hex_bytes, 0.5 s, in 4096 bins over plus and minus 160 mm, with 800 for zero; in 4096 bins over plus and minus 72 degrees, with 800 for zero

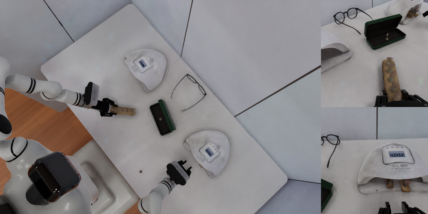R 124 1280 -23, 50 77 40, 62 0 -78, 28. L -223 1297 244, 65 75 -8, -11 -1 -99, 35. Camera 1335, 0 98 19, 100 0 0

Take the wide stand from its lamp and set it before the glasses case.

8008008008008008008CB8C2A8B8D1633803A17FFF
